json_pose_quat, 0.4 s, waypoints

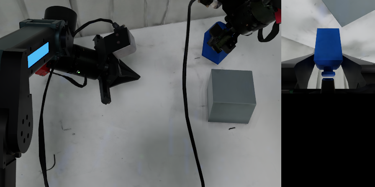R 506 -207 147, 41 32 -85, -62 78 0, 46. L 452 -12 123, -5 -84 -54, 100 -4 -2, 0. Camera -47 72 776, 57 -11 -82, -19 -98 0
{"right": {"position": [0.506, -0.207, 0.147], "rotation": [0.255, -0.316, 0.909, 0.088], "gripper": 0.046}, "left": {"position": [0.452, -0.012, 0.123], "rotation": [0.325, 0.631, 0.611, -0.352], "gripper": 0.000}}

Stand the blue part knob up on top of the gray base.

{"right": {"position": [0.458, -0.215, 0.157], "rotation": [0.271, -0.320, 0.903, 0.095], "gripper": 0.000}, "left": {"rotation": [0.326, 0.630, 0.611, -0.351]}}
